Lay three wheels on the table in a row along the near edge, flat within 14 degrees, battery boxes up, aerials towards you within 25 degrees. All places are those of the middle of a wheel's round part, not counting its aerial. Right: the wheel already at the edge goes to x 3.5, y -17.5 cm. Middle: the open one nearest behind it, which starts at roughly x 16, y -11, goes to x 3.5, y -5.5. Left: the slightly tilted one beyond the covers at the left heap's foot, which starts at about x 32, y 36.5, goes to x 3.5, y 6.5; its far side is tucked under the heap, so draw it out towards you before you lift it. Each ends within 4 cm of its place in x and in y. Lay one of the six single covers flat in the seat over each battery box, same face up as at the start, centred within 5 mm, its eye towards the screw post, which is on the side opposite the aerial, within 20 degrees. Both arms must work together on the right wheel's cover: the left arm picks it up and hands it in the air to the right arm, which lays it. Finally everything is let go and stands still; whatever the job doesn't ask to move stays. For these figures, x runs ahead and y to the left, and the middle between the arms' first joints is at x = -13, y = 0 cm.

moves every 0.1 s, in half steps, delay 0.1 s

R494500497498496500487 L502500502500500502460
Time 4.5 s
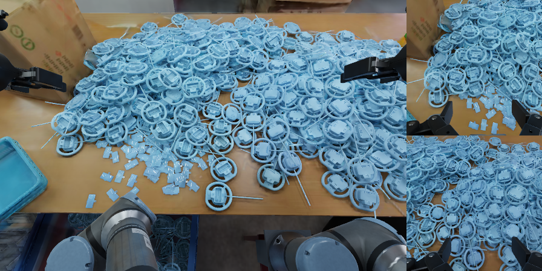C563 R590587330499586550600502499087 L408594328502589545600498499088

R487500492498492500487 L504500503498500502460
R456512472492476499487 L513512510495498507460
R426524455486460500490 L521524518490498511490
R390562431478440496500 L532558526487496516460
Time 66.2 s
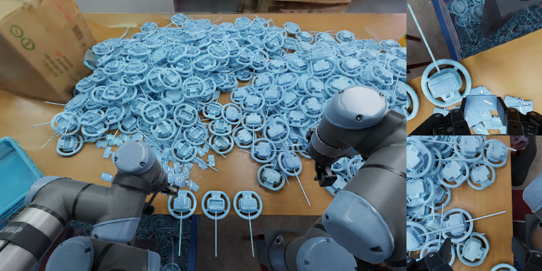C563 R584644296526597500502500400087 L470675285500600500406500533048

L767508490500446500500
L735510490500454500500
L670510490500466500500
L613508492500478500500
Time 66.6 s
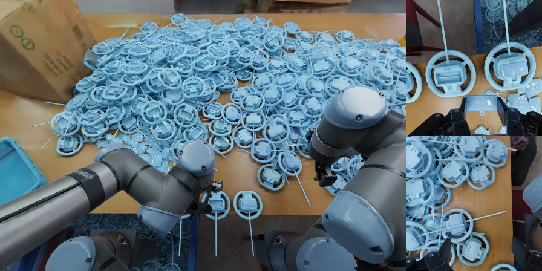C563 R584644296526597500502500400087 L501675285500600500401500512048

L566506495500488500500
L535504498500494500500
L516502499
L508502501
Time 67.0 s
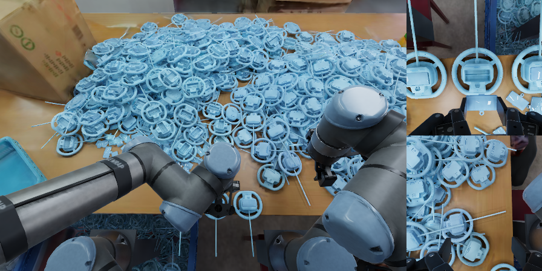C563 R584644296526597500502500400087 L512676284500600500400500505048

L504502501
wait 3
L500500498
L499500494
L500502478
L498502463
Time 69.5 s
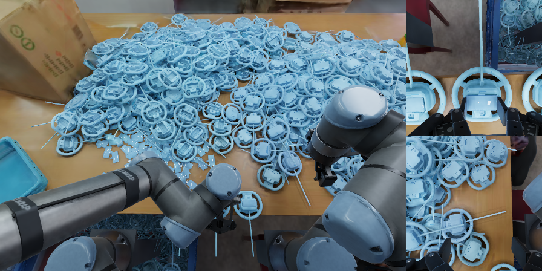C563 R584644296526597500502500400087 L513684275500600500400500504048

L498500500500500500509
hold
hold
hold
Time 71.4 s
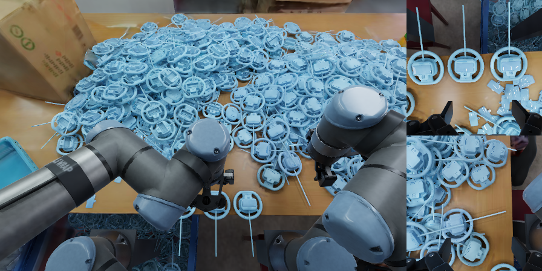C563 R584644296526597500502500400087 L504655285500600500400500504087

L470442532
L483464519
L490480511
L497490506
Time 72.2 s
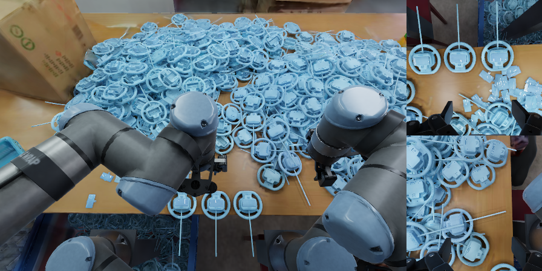C563 R584644296526597500502500400087 L498644291500600500400500504087

hold
hold
hold
hold
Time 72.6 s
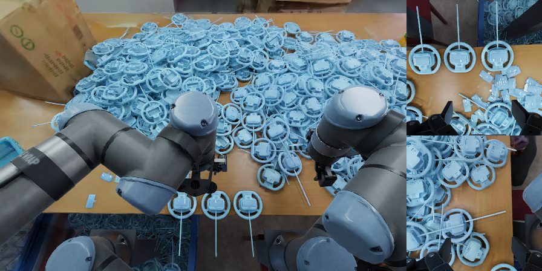C563 R584644296526597500502500400087 L498644291500600500400500504087

hold
hold
hold
hold
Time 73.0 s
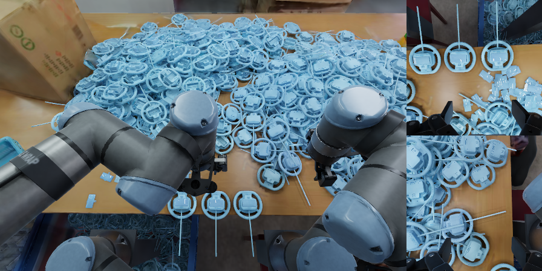C563 R584644296526597500502500400087 L498644291500600500400500504087

hold
hold
hold
hold
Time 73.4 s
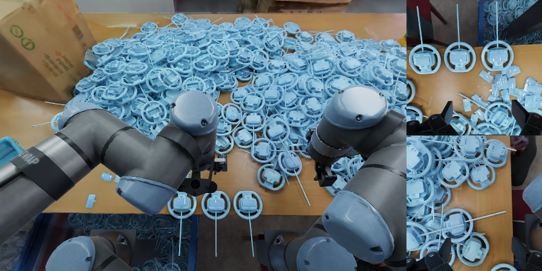C563 R584644296526597500502500400087 L498644291500600500400500504087

done
